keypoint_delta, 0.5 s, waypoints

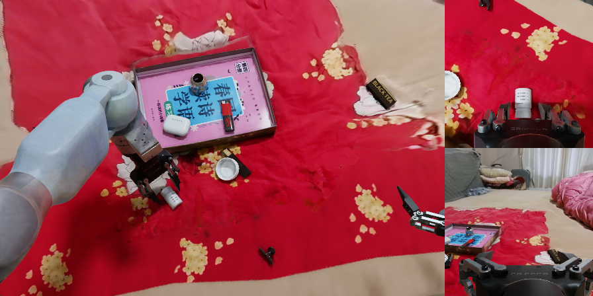R 367 833 282, -39 29 87, 92 1 40, 103. L -118 1009 295, 26 91 -31, -77 0 -63, 48. Camera 1030, 0 93 37, 100 0 0

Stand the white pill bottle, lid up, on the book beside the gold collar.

L504502497530500525471500477
